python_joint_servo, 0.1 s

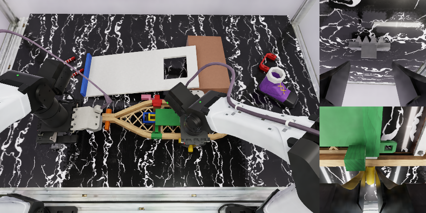R joints 41 98 57 -42 8 39, 217 -117 22, 19 -3 -98, 3 -100 4, 15. L joints -16 84 57 -61 0 74, 238 276 82, 3 -2 -100, -100 -2 -3, 70. Camera -10 -11 724, 45 -1 -89, 0 -100 1
right.servo_j([0.713, 1.710, 0.999, -0.729, 0.136, 0.674])
right.gripper.move(0.015)
left.servo_j([-0.275, 1.472, 0.997, -1.070, 0.008, 1.286])
left.gripper.move(0.070)

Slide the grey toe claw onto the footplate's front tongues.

right.servo_j([0.714, 1.718, 0.998, -0.725, 0.143, 0.668])
right.gripper.move(0.009)
left.gripper.move(0.069)
